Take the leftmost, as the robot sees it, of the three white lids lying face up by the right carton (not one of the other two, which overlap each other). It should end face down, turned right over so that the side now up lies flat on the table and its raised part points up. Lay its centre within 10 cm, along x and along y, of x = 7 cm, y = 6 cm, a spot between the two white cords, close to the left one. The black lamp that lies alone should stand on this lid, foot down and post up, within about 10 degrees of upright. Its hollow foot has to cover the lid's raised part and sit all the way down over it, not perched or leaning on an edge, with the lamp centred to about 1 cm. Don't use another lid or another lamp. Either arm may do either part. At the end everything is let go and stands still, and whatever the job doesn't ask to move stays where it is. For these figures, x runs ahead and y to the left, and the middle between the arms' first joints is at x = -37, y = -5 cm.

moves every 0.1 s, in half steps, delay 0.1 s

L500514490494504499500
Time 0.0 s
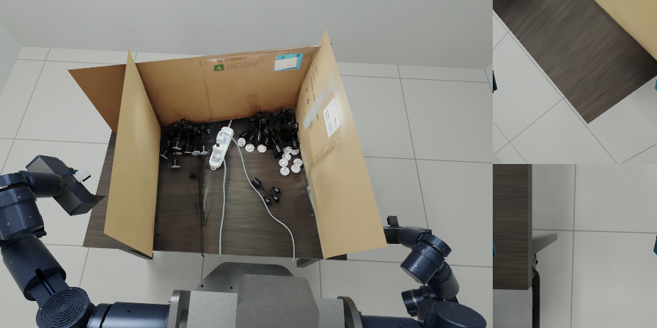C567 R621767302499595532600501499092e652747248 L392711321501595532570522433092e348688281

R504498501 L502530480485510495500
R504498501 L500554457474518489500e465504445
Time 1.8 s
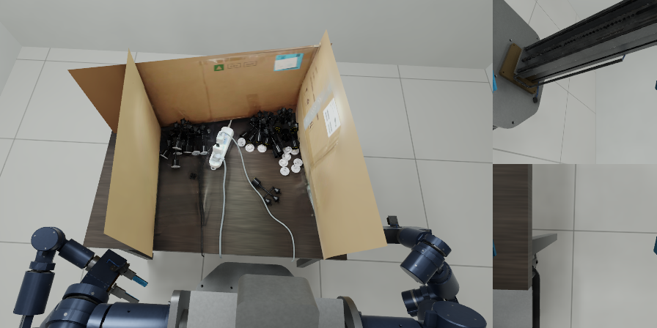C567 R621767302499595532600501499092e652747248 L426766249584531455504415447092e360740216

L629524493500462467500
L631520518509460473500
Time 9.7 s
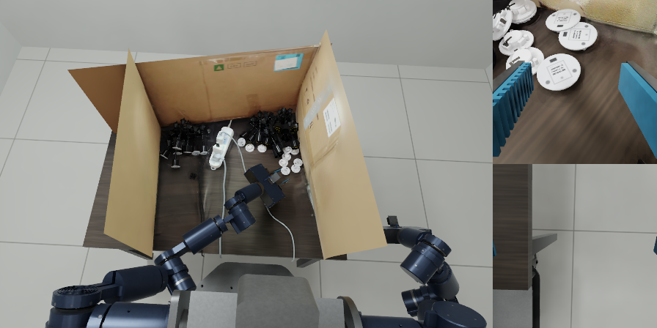C567 R621767302499595532600501499092e652747248 L544794364564555553559508420049e445746273

L512530537491498492500
L514516523
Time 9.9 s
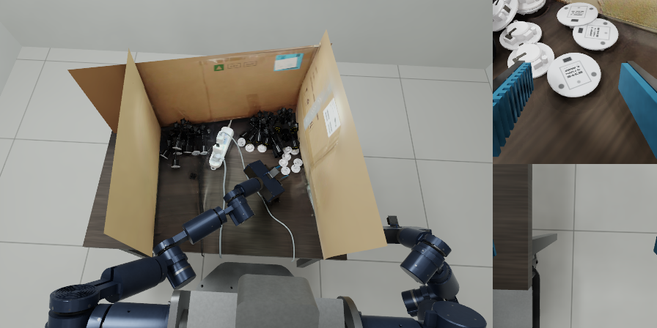C567 R621767302499595532600501499092e652747248 L545798369566555551560502420049e446741280

L514508513
L509502506
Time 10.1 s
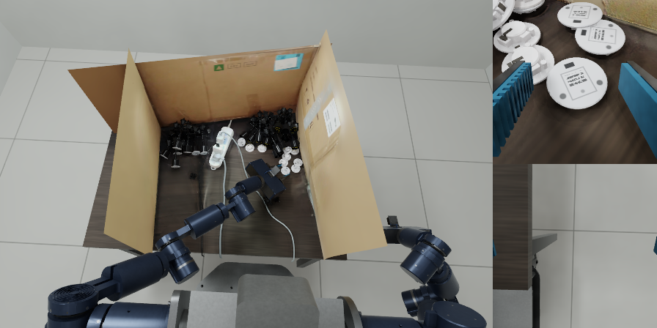C567 R621767302499595532600501499092e652747248 L546800371567555550560500420049e448737283

L504496503
hold
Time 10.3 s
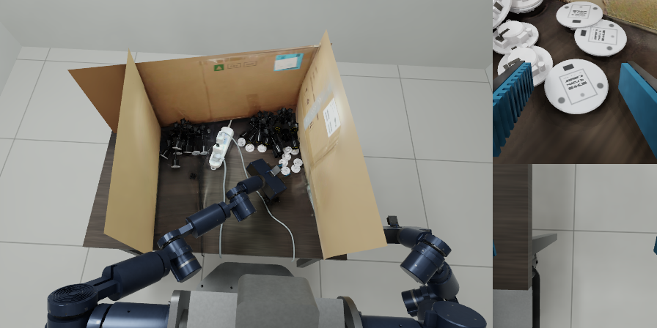C567 R621767302499595532600501499092e652747248 L547800371567555550560500420049e449735284

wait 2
L504506501502502500500
L506510503
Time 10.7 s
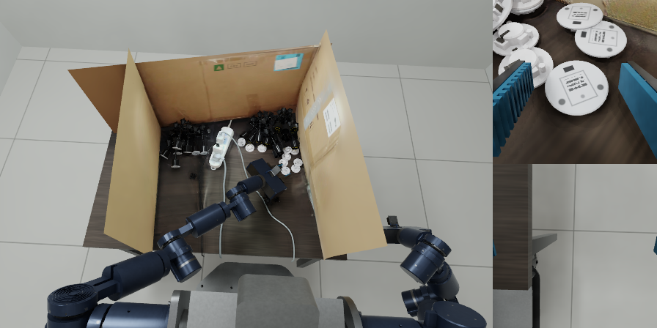C567 R621767302499595532600501499092e652747248 L547800371567555550560500420049e450735284

L506510503500504502500
L508508503
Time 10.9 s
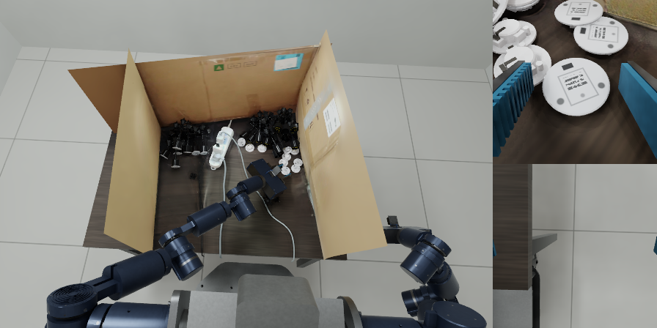C567 R621767302499595532600501499092e652747248 L548802372567555550559501419049e452732286

L503502505
L503492505
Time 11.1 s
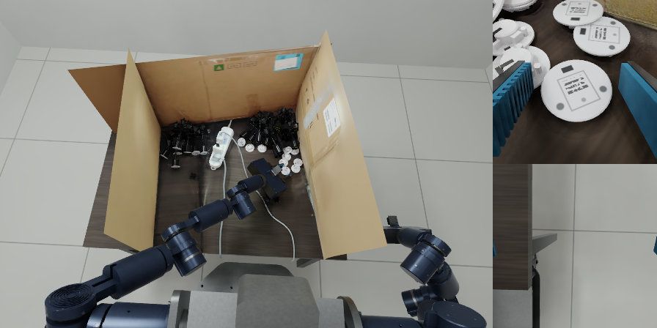C567 R621767302499595532600501499092e652747248 L548802372568555549558500419049e454727288

L500498500502502500477
L500500500500502500477
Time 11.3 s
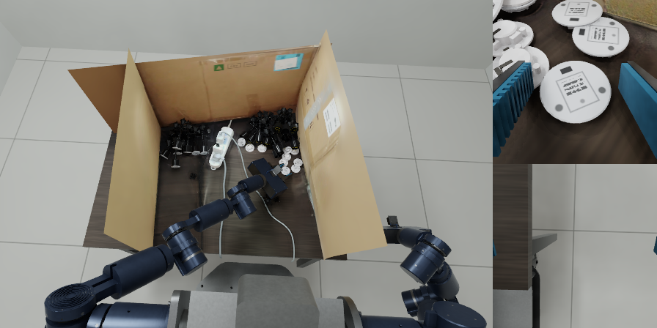C567 R621767302499595532600501499092e652747248 L549802372568555549558500419049e455726288

L500500500500500500490
L500500500500500500490
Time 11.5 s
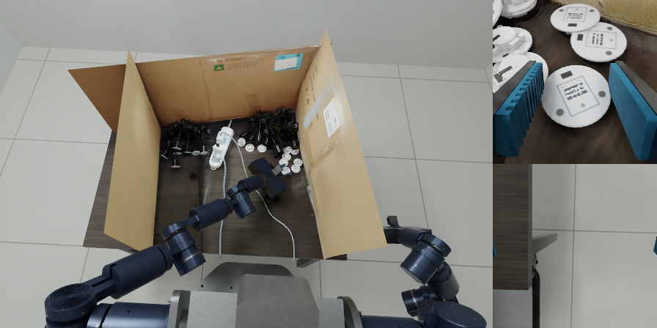C567 R621767302499595532600501499092e652747248 L549801372569554549557501418037e454726289

L500502498500500500490
hold
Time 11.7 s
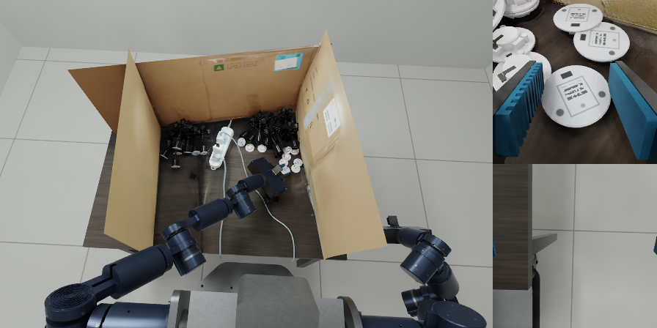C567 R621767302499595532600501499092e652747248 L549801373568554549558501418037e454726289

hold
hold
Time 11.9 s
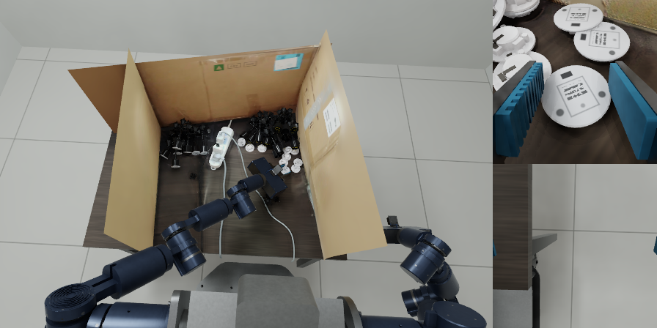C567 R621767302499595532600501499092e652747248 L549801373568554549558501418037e454726288

hold
L500500500500500500514
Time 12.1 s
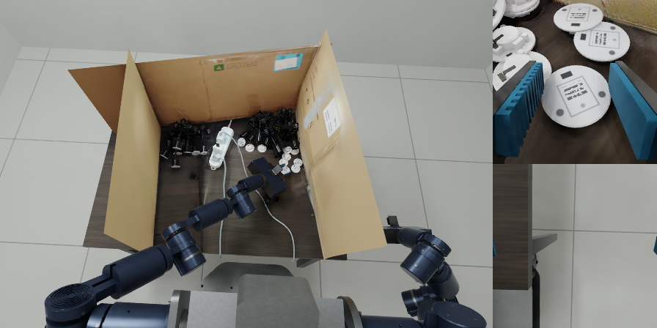C567 R621767302499595532600501499092e652747248 L549801373568554549558501418037e454726288

L500500500500500500507
hold
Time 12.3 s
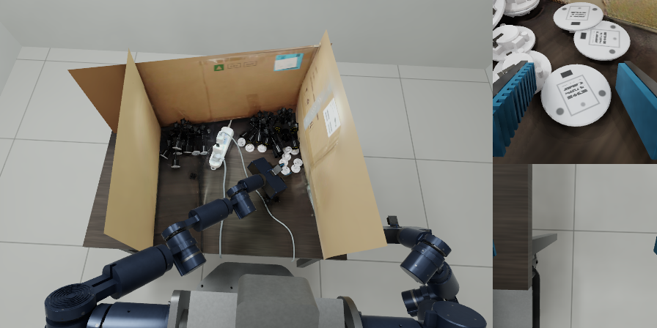C567 R621767302499595532600501499092e652747248 L549802373568554549558501418046e454726288

hold
hold
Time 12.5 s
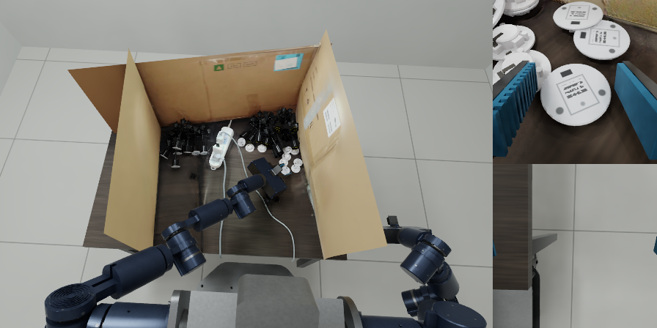C567 R621767302499595532600501499092e652747248 L549802373568554549558501418045e454726288

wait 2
L498502500
L494508497
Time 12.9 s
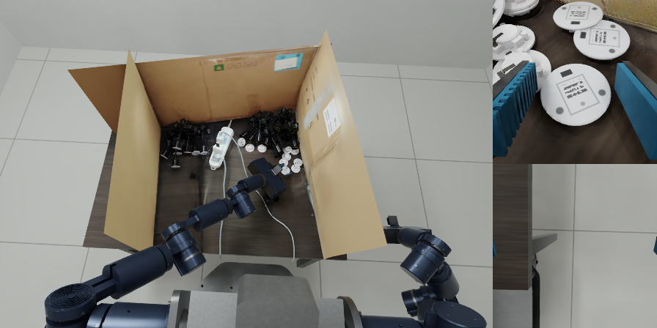C567 R621767302499595532600501499092e652747248 L549802373568554549558501418045e454726288

L496506497
hold
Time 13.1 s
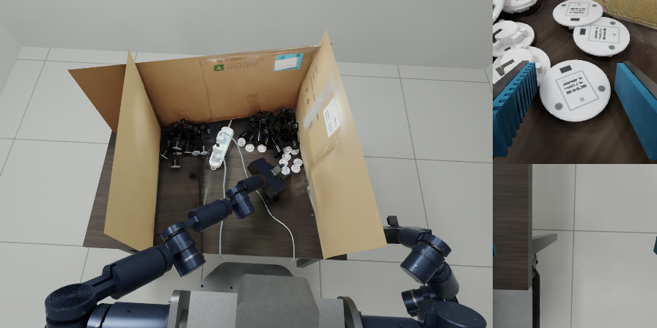C567 R621767302499595532600501499092e652747248 L548802372568554549558501418045e453728288

hold
hold
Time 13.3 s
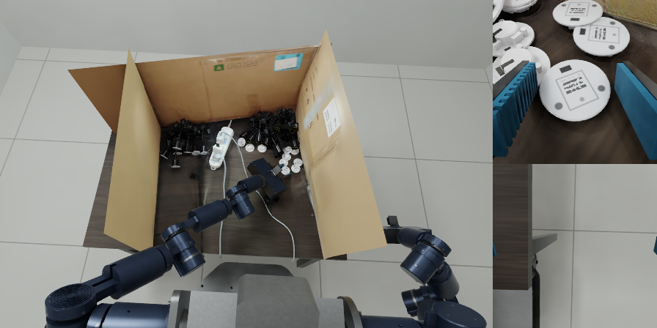C567 R621767302499595532600501499092e652747248 L548802372568554549558501418044e453728288

L498502500
L500504500
L500502500500500500482
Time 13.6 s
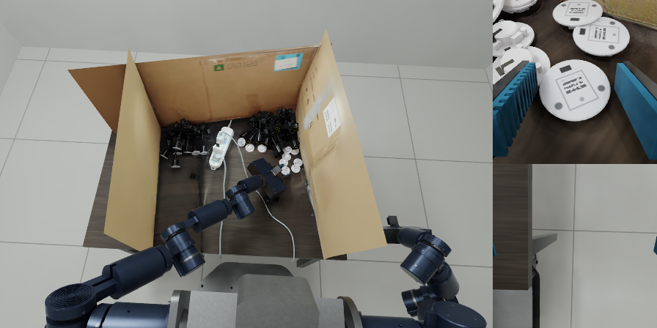C567 R621767302499595532600501499092e652747248 L548802372568554549558501418044e453728288

L500500500500500500482
L500500500500500500490
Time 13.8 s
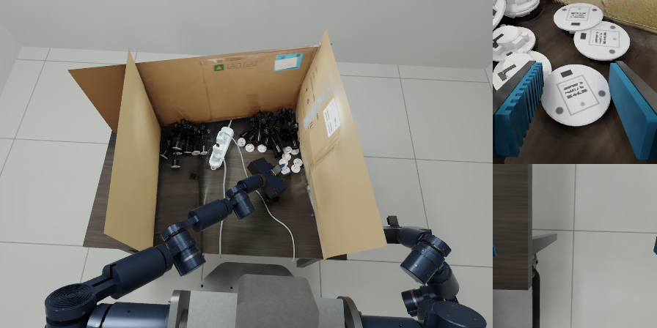C567 R621767302499595532600501499092e652747248 L548801373569553549558501418037e453727288

L495512495498500502490
L500502498500500500490
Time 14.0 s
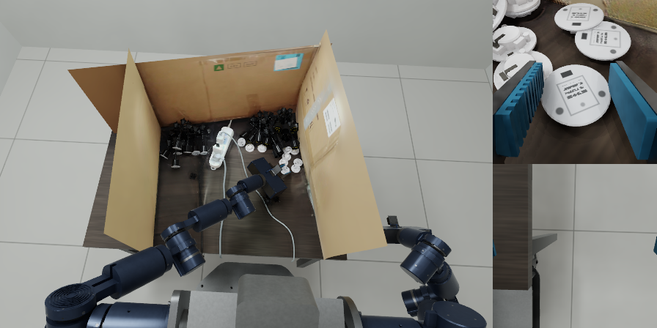C567 R621767302499595532600501499092e652747248 L549801373569553549558502418037e453727288

hold
hold
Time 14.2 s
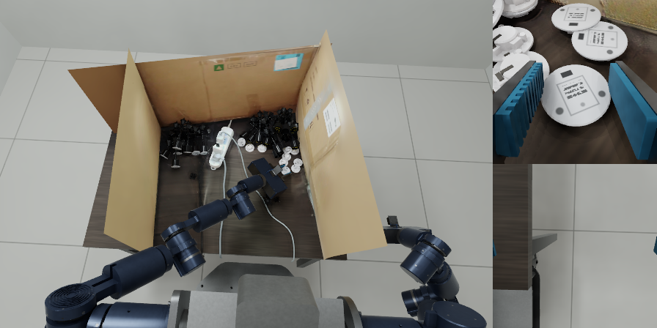C567 R621767302499595532600501499092e652747248 L549801372569553549557502418037e454727288

hold
hold
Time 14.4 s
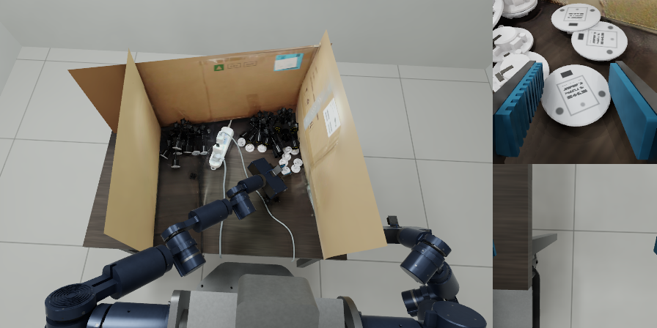C567 R621767302499595532600501499092e652747248 L549801372569553549557502418037e454727288

L498502500500500500514
L498502500500500500505
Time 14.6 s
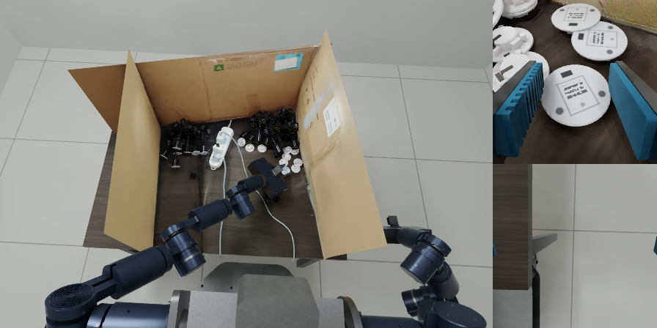C567 R621767302499595532600501499092e652747248 L549802372569553549557502418041e454728288

L498502500500500500495
hold
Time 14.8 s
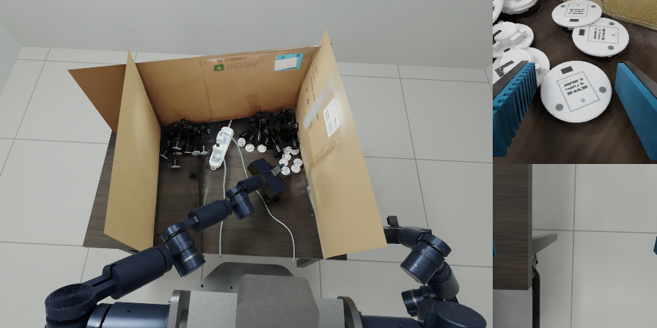C567 R621767302499595532600501499092e652747248 L548802372569553549558501418044e453728288

hold
hold
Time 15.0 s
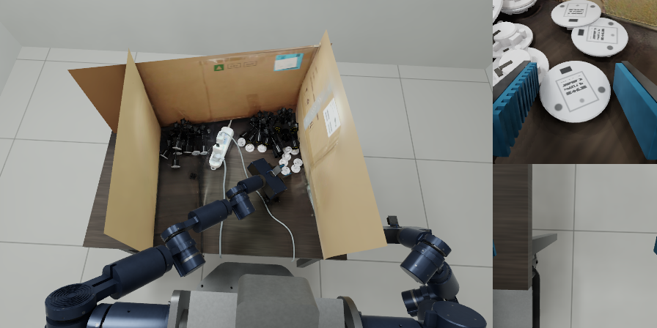C567 R621767302499595532600501499092e652747248 L548802372569553549558501418043e453728288

hold
L498502500
L496504497
hold
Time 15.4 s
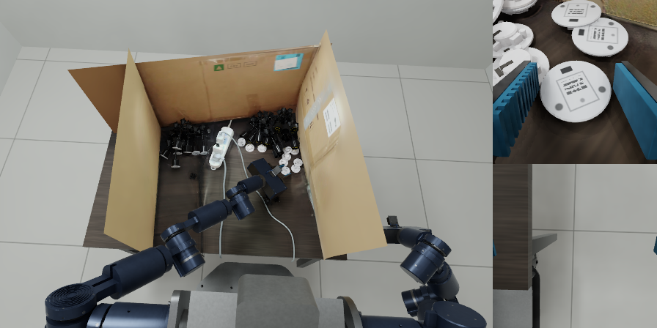C567 R621767302499595532600501499092e652747248 L548802372569553549558501418043e453729288

hold
hold
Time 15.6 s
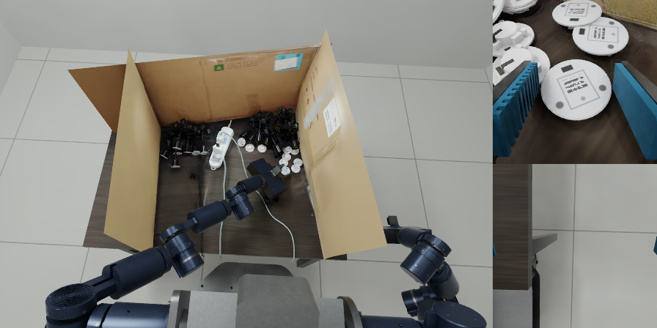C567 R621767302499595532600501499092e652747248 L548802372569553549558501418042e452730287

hold
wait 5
L500502500500500502489
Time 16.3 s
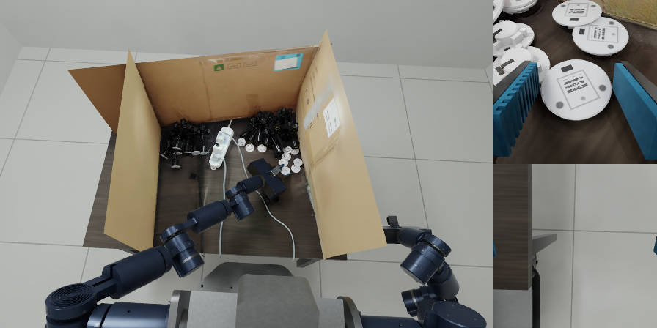C567 R621767302499595532600501499092e652747248 L548802372569553549558501418042e452730287

L500502500500500502489
L500500500500500500494
